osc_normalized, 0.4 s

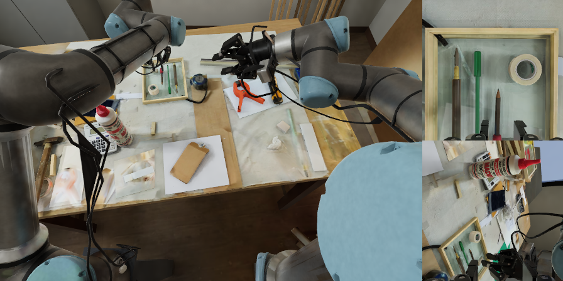R 573 -13 280, 23 84 -50, 13 48 87, 50. L 762 246 78, 0 0 -100, -18 98 0, 30. Camera 65 -13 766, 46 3 -89, 4 -100 -2

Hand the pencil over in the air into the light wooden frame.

[0.000, 0.000, 0.000, 0.000, 0.000, 0.000, -0.15, -0.001, 0.000, 0.092, 0.000, 0.000, 0.000, 0.32]
